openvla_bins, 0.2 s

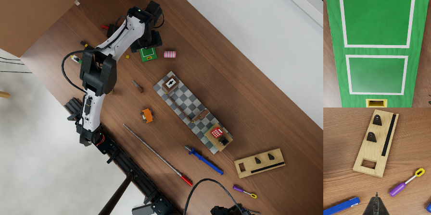R 256 334 650, 67 -32 67, 50 86 -9, 0. L -70 -278 898, -1 10 99, 96 -26 3, 93. Camera 911, -1 -11 -99

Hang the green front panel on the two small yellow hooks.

128 128 128 128 128 128 0 129 129 136 128 128 129 255
